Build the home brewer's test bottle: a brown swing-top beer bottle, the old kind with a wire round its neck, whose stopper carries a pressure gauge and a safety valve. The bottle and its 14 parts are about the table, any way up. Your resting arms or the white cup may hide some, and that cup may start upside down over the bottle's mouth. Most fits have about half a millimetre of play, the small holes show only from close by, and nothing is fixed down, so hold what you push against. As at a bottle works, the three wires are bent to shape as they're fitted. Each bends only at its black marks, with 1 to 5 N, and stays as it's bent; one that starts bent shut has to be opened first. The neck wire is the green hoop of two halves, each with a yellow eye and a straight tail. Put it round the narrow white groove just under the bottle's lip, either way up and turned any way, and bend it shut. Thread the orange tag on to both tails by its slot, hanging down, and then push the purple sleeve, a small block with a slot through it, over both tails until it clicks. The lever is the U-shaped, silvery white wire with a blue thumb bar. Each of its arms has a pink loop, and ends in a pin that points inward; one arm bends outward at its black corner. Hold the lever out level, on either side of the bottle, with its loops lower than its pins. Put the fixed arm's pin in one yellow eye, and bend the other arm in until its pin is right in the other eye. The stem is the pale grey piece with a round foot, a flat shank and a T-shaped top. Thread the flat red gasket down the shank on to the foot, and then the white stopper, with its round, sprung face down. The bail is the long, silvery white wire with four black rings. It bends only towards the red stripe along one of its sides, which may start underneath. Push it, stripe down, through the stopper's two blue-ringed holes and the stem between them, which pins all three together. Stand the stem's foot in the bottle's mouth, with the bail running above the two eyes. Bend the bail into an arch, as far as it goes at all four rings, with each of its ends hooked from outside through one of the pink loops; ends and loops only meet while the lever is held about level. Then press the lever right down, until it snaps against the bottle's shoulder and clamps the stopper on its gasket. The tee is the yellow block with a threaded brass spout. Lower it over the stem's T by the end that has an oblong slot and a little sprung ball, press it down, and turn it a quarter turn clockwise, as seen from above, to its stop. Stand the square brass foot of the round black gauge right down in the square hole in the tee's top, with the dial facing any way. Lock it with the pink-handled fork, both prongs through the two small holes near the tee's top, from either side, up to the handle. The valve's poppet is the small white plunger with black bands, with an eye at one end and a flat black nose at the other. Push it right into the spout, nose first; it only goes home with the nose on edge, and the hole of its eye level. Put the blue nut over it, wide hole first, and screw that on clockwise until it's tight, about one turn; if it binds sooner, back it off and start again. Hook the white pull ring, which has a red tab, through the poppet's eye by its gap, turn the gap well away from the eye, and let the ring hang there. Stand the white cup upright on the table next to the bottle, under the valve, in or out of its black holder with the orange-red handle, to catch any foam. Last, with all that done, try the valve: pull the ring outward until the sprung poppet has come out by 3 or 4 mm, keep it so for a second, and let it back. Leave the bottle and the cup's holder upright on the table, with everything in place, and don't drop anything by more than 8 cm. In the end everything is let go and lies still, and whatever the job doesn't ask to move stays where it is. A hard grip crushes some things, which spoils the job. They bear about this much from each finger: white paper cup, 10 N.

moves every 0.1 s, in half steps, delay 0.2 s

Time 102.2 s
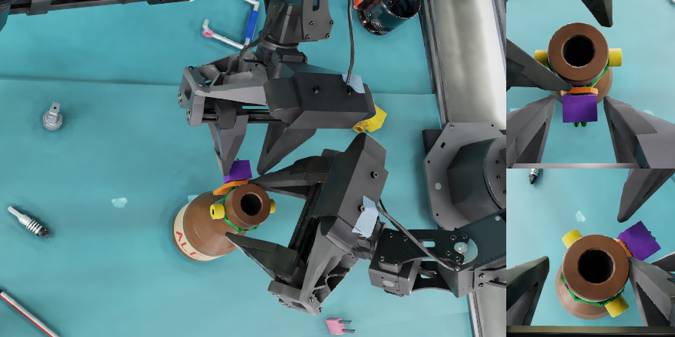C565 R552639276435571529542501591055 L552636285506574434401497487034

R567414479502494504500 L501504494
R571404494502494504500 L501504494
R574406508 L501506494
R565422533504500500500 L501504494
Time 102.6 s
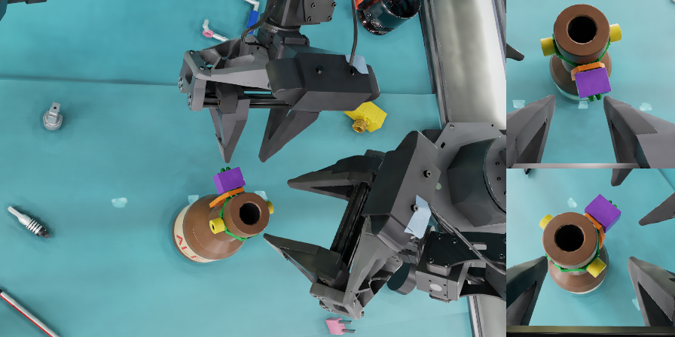C565 R561631275437572530544501590056 L552635287507575434401497486034

R555436552504504498500
R545462583505512492490
R538478611505518490490
R536496633505524487487
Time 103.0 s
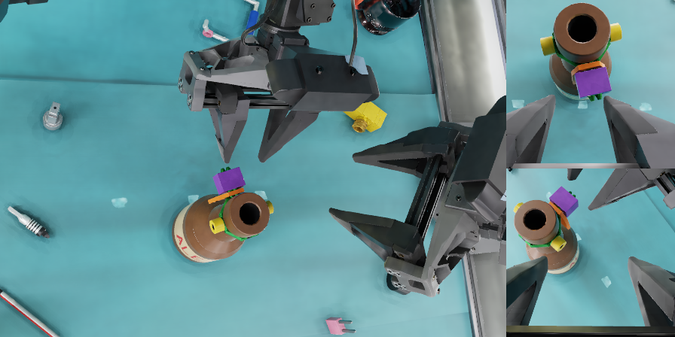C565 R573620284441573534548498588052 L552635287507574434401497486034

R537508643506526485492
R548520652502528480489
R558530655500528478492
R558540637497520474488
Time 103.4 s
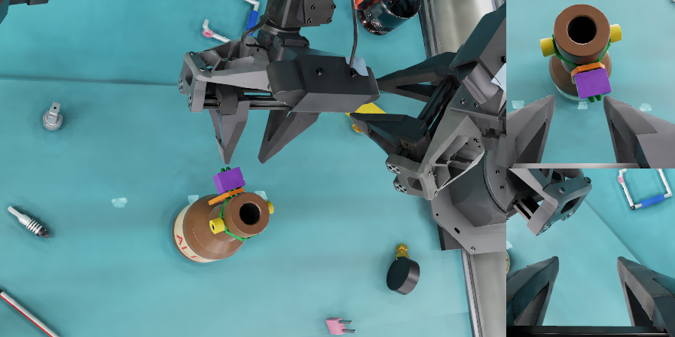C565 R580622310457579544562490578037 L552635286506574434401497487034

R554544618493514473492
R538554591489502471490
R526562573485494468494
R506572553481482470500
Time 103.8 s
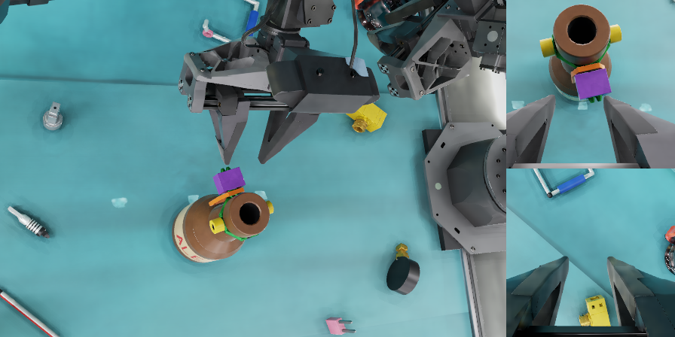C565 R590630331475586545568482571025 L552635286506574434401497487034

R490574541477474471500
R464598536467458474500
R445622540457446473500
R437614545460452484500
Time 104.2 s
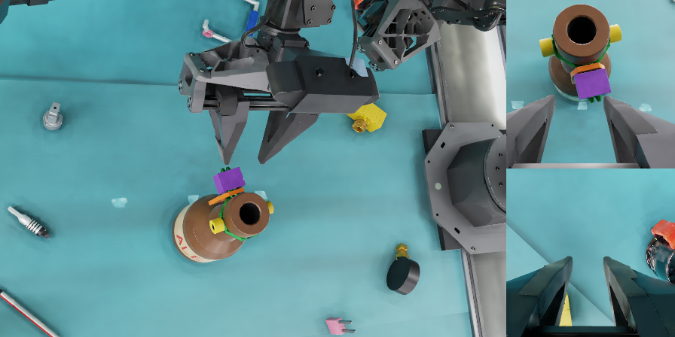C565 R593646340491595530554479582021 L552636286506574434401496487034

R435594547466464494500
R427556546478476502500
R421528546487486505500
R406502552497492506500
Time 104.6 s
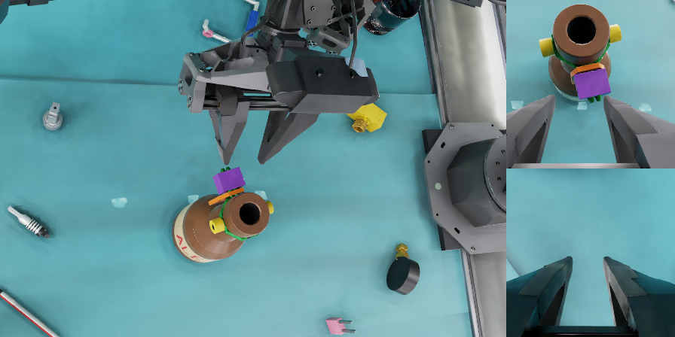C565 R584668349499600502528498596021 L552636286506574434401496487034

R393490559502494504500
R421484540502494504500
R456480517504494504500
R475478503503494506500
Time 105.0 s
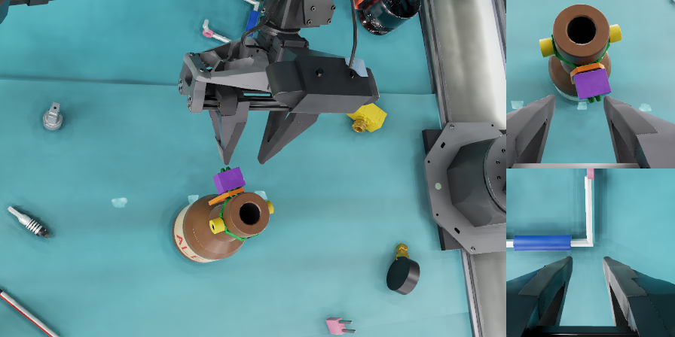C565 R570672358499600499526501596021 L552636286506574434401496487034

R482478502503494506500
R482478500503494506500
R482478500503494506500
R486482500504496504500
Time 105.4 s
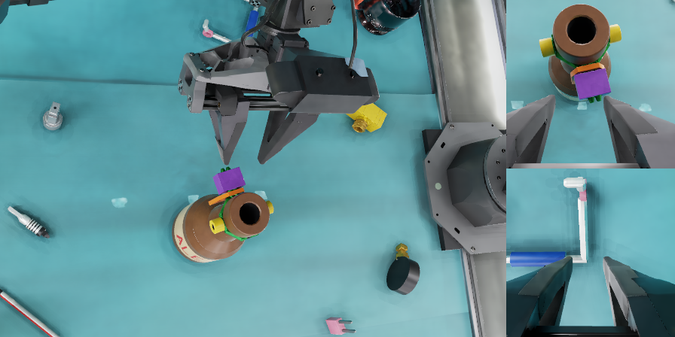C565 R569671359499600499526501596021 L552636286506574434401496487034

R490486499
R494488497
R494488497
R496490500
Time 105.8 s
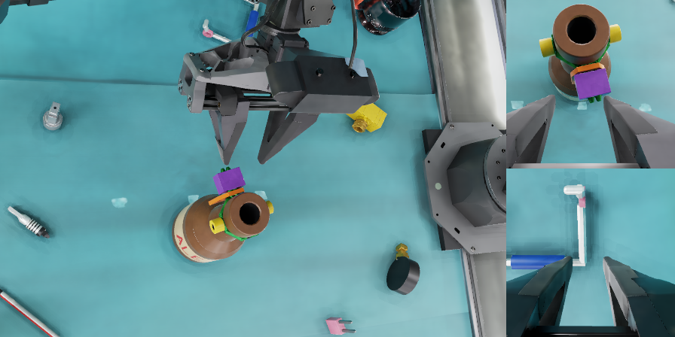C565 R568670359497600500525501597021 L552636286506574434401496487034

R498492500
R500496502
hold
hold
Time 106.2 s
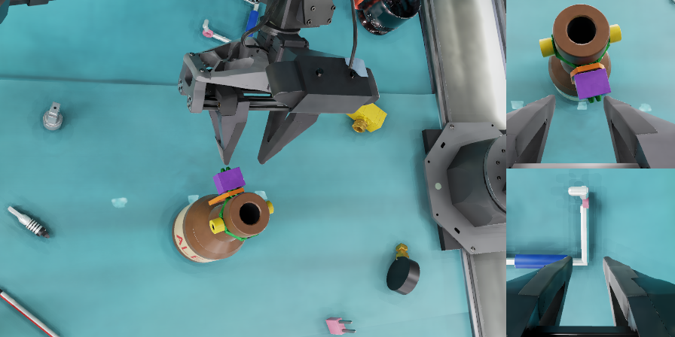C565 R567669359497600500524500597021 L552636286506574434401496487034

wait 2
R498502500
R498506496
R496512496
R495520493
R498528496
R501538494
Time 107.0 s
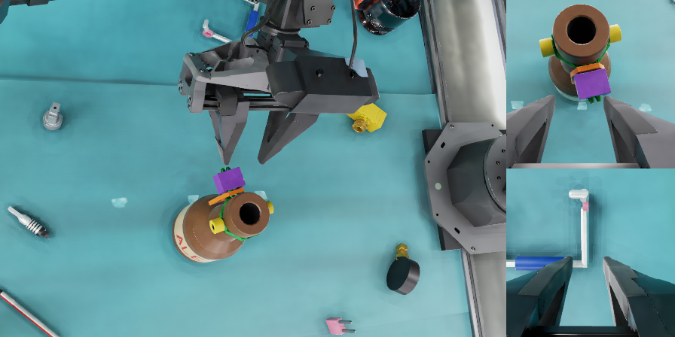C565 R567669359496600501524500597021 L552636286506574434401496487034

R505542494497502494500
R509544493497502494500
R509542493497502494500
R509540491497502494500
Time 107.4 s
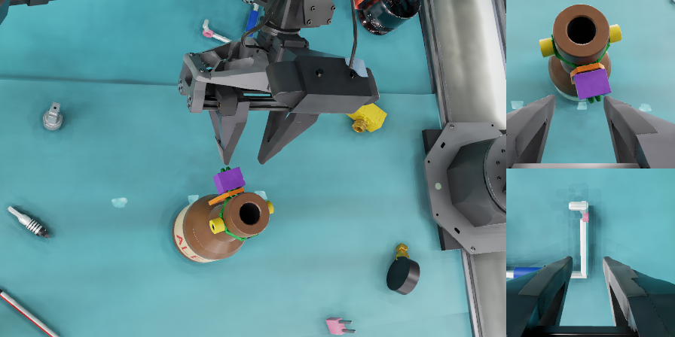C565 R565671359494600502524499597021 L552636286506574434401496487034

R511544491495502493500
R511542491495502493500
R511536491497502494500
R511530491497502494500
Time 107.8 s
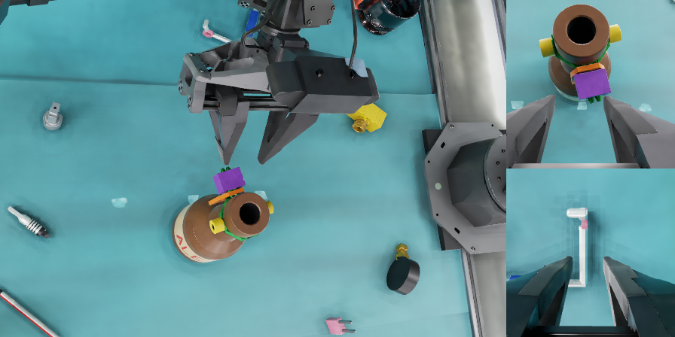C565 R565674360494600503524499597021 L552636286506574434401496487034

R511528491495502493500
R511528491495502493500
R511526491495502493500
R511526491497502494500
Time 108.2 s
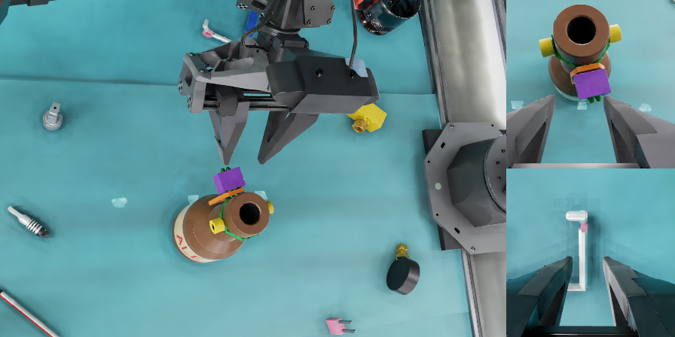C565 R565675360495600503524499597021 L552636286506574434401496487034

R509520491
R505512494
R502506498
hold
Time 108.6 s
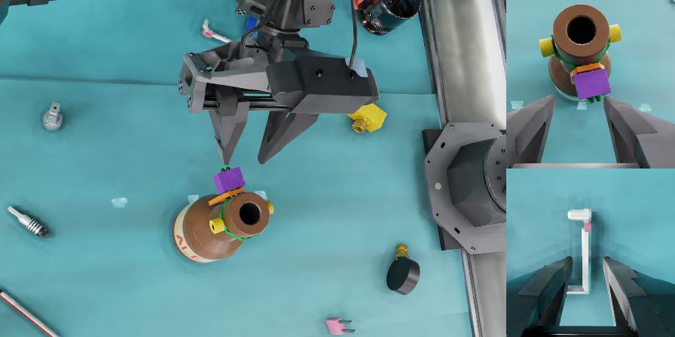C565 R566677359497600501524499597021 L552636286506574434401496487034

hold
hold
hold
R500502500500500500479
R500498500500500500479
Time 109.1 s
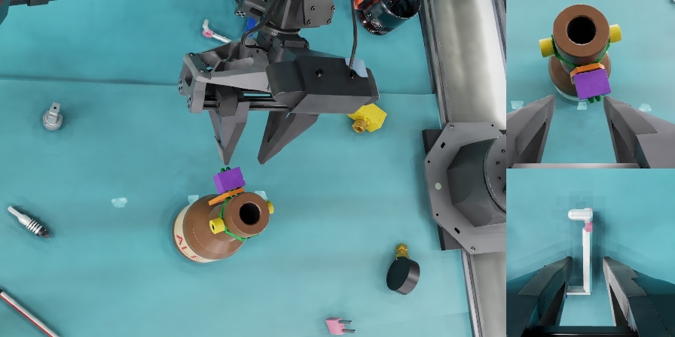C565 R566678358498600501524500597021 L552636286506574434401496487034

R500498500500500502492
hold
hold
hold
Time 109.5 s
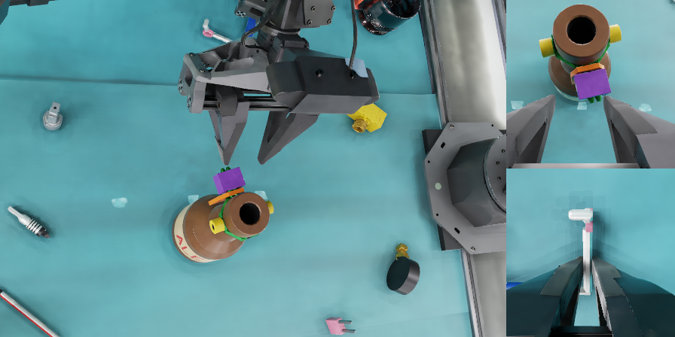C565 R566678359497600501524499597004 L552636286506574434401496487034

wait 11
R502472498 L502452500
R506446497 L504404500
R526418483 L507386489505496492500
R543398474 L512392479507490487500
R544400465502504504497 L515396457513480475495
R541412456498508502497 L516394441518474466495
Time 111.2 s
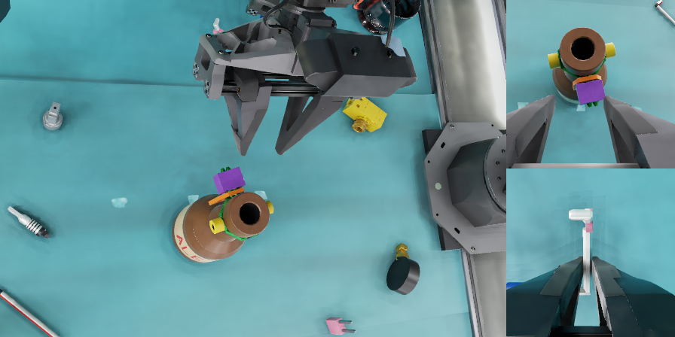C565 R570671356499600500524500597004 L553624286507575434401495484034

R531424437494518503497 L504408430523464452493
R521428420490524503497 L490424426526456444495
R509432394484534502497 L472446441525456440494
R503434380478542502497 L459464455524462442500
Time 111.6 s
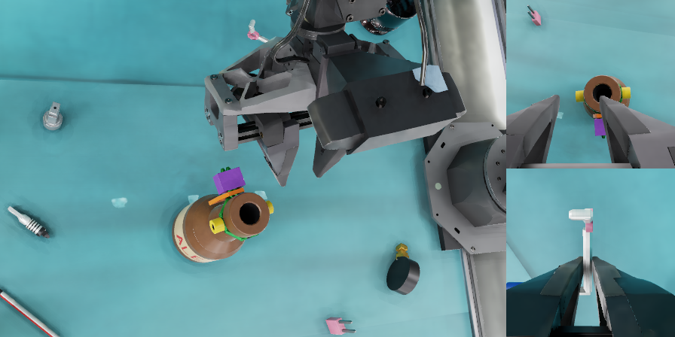C565 R577657347498600498533503594004 L555608275534577446407518467027

R501438357472552497497 L456492479519468452494
R501438345467558492497 L459510492514476459495
R504442348467556486497 L472538499511484475500
R510444354467550484497 L481556504508488485500
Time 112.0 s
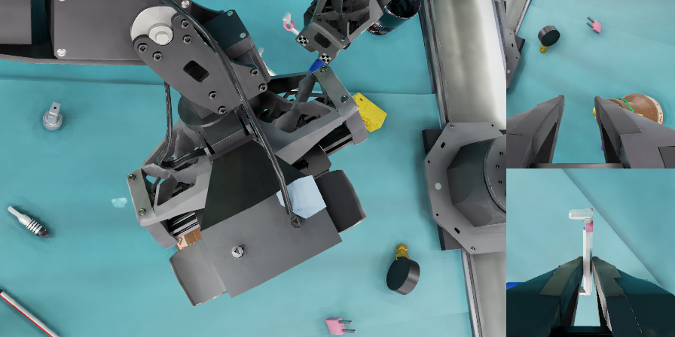C565 R577647325497599485561514578004 L548603267567566467427551454020

R520440349466552476497 L494588503503494494500
R530434338465556470497 L500612504
R532436349467548466497 L502582504
R529440362471538467497 L504548504498496504500
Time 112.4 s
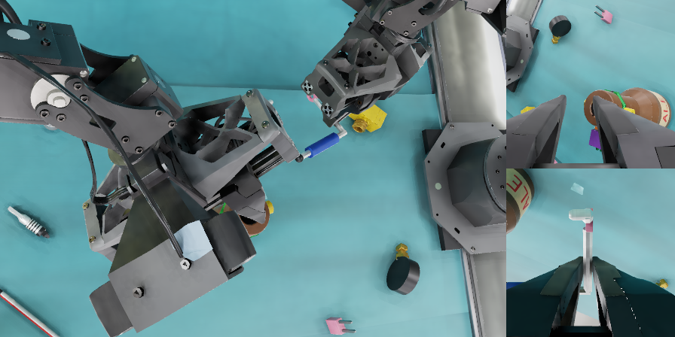C565 R579638298500594466587517547004 L544613266575560473435560453019

R516452393479528472497 L504520504
R503458414484520476497 L504516504
R474468439489512487497 L504514504
R451480454493506493497 L504514504
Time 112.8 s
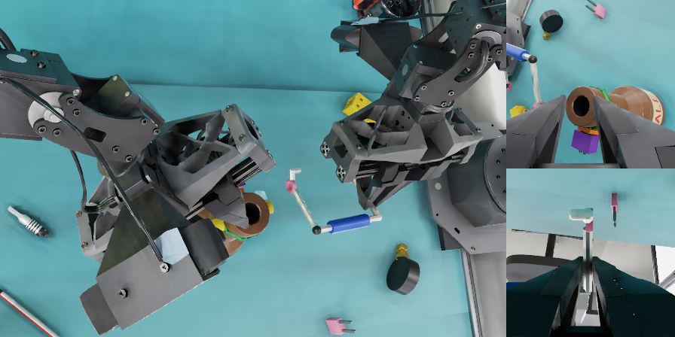C565 R584629275508587451598503521004 L544620266576560473436560452019

R420492461 L504512504
R400494461 L502506504
R428496474 L500504502
R465494486
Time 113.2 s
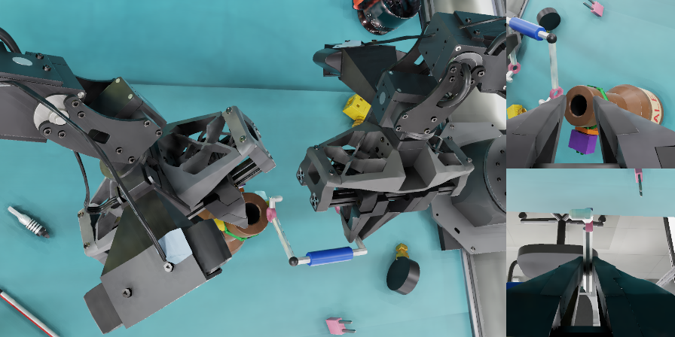C565 R572626266510585448599498516004 L544621267575561474435559451019

R488494497
R492494499
R494496499
R494494499
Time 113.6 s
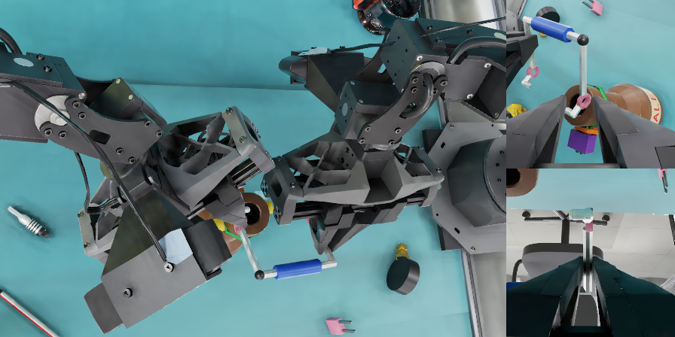C565 R568626265510585448599498516004 L544621267575561474435559452019

R496496500
hold
hold
hold
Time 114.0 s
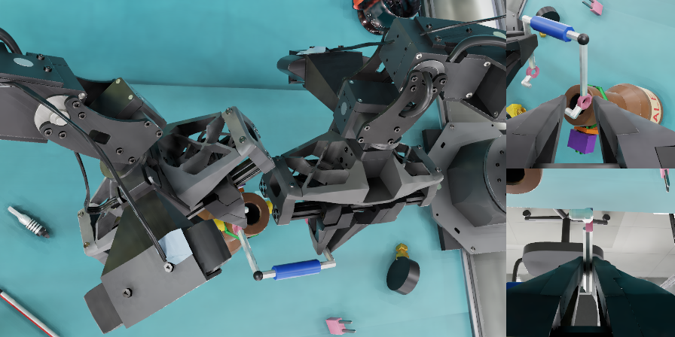C565 R568626265510584447599499517004 L544621267575561474435559452019

hold
L502502500498498498500
L502504500
L502506496496498496500
L504506496
L509508495
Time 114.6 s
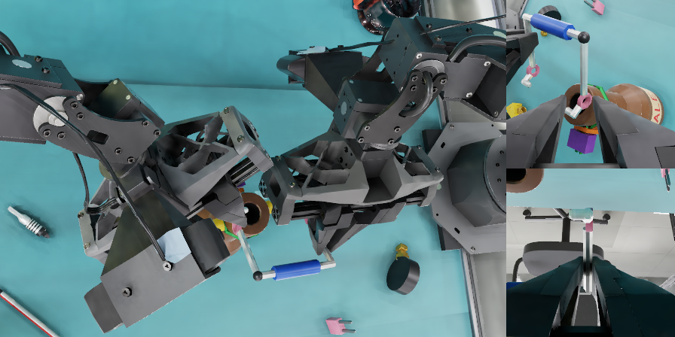C565 R568626265510584447599499517004 L544622267576560474436559451019

L511510493
L513512489
L515512490
L517508490
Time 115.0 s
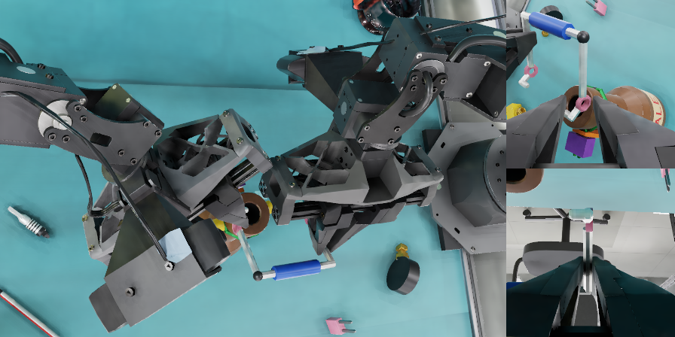C565 R568626265510584447599499517004 L546624267577559474437559449019

L513500493
L509492495
L506490497
L506488497
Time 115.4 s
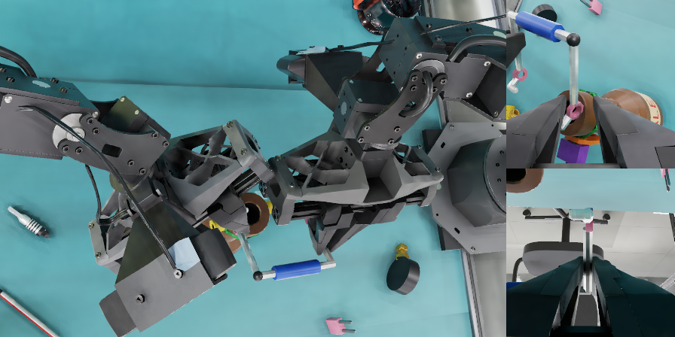C565 R568626265510584447599499517004 L547627266576560474437558449019

L506488497
L506488497
L506490497
L504494496
L502496498
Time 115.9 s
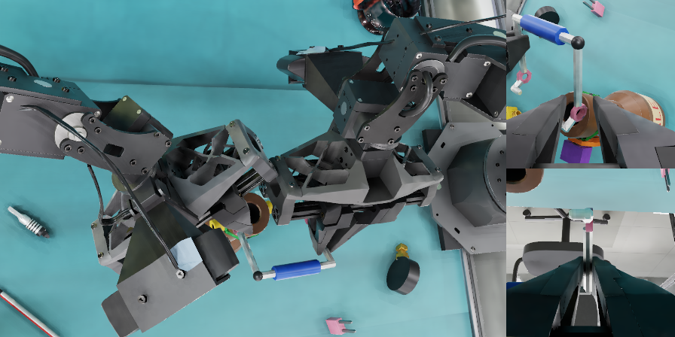C565 R568626265510584447599499517004 L548626266576559474437559449019

hold
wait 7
R498506496499506508497
R497512492498512518497
R501514490495516526497
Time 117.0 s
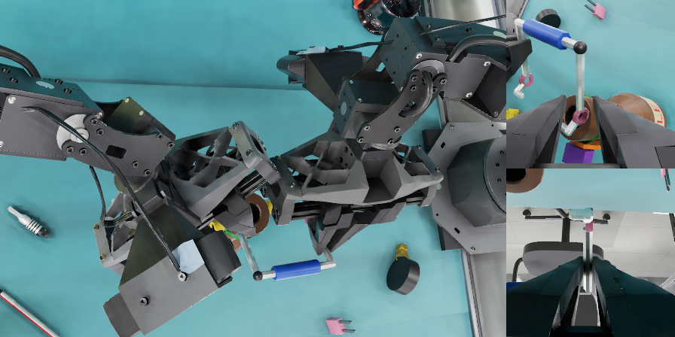C565 R567626265509584447599499516004 L548625265576559474437559450019

R503510488495516528497
R505504490498510520497
R505504488498508518497 L502502498
R507508487496510520497 L506504497498500498500
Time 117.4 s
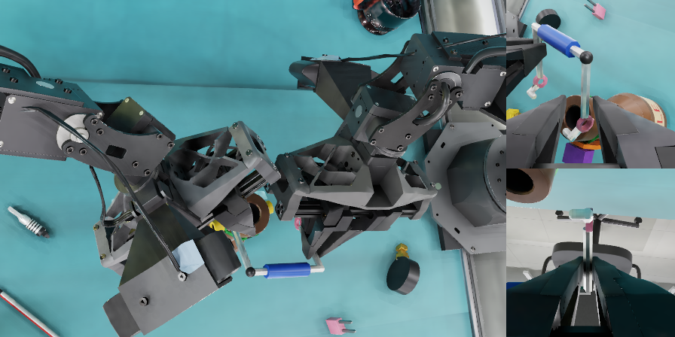C565 R566629264493584445599512506004 L548625265576559474437559450019

R505506487496508518497 L508504499
R505502490499504512497 L508506497
R507500495 L509510495
R509498495 L509508495
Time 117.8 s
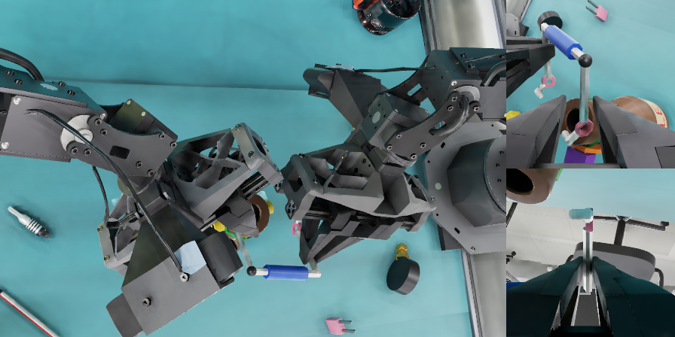C565 R566630262482581445598521500004 L549626265577558474438560449019

R509498495 L504504496
R509498495
R506498497
R504498496
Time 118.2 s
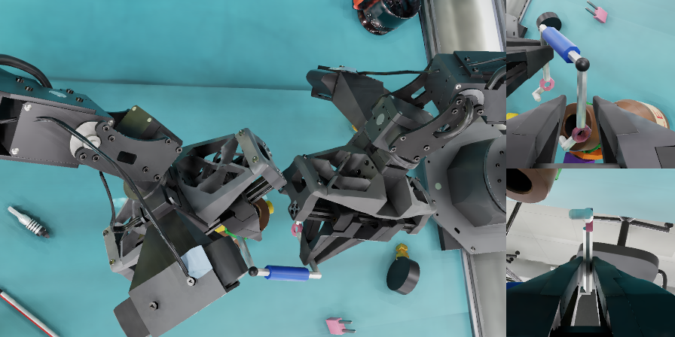C565 R566630262480581445597523499004 L550627265577558473438560449019

hold
hold
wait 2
L500502500500500500482
L500500500500500500482
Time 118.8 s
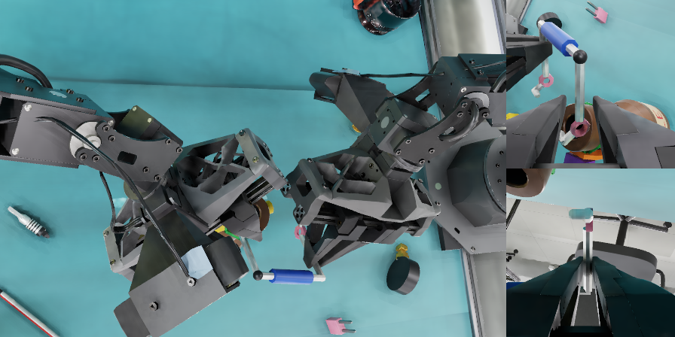C565 R567630261480581445597523500004 L550627265577558473438560449019

L500500500500500500494
hold
hold
hold
